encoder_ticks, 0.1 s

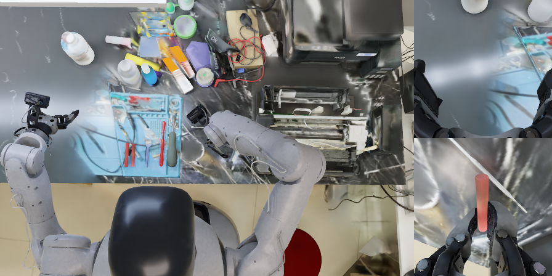R joints 28 -71 -56 -97 31 12 37, 392 -136 35, 5 5 -100, 70 -71 0, 11. L joints 89 -67 -116 -116 51 -19 -67, 447 404 173, 77 -13 -62, -16 -99 1, 121. Camera 193 -103 1484, 13 0 -99, 4 -100 0
2364,1240,1410,944,2399,2183,2470,11,3056,1283,724,729,2624,1826,1288,121

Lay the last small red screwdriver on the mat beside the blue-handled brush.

2404,1252,1420,920,2408,2182,2489,0,3056,1283,724,729,2624,1826,1288,121
